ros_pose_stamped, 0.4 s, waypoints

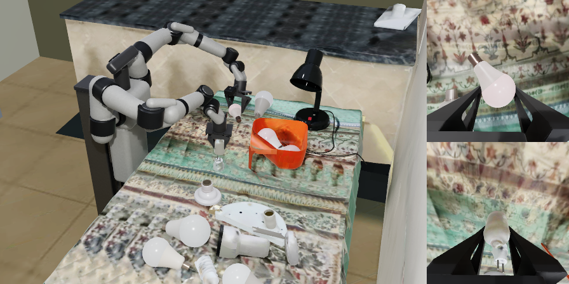R 354 75 45, -2 9 -100, 98 22 0, 40. L 323 393 33, -1 -37 -93, -98 18 -6, 61. Camera 888 -1449 1169, -28 77 -56, 94 34 0
right_pose: {position: {x: 0.3544, y: 0.0750, z: 0.0448}, orientation: {x: -0.624, y: -0.780, z: -0.031, w: 0.037}}
right_gripper: {position: 0.0400}
left_pose: {position: {x: 0.3227, y: 0.3931, z: 0.0326}, orientation: {x: 0.624, y: -0.758, z: 0.143, w: 0.125}}
left_gripper: {position: 0.0612}

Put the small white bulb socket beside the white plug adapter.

right_pose: {position: {x: 0.3550, y: 0.0733, z: 0.0440}, orientation: {x: -0.625, y: -0.780, z: -0.030, w: 0.033}}
right_gripper: {position: 0.0000}
left_pose: {position: {x: 0.3231, y: 0.3937, z: 0.0326}, orientation: {x: 0.624, y: -0.758, z: 0.143, w: 0.124}}
left_gripper: {position: 0.0207}
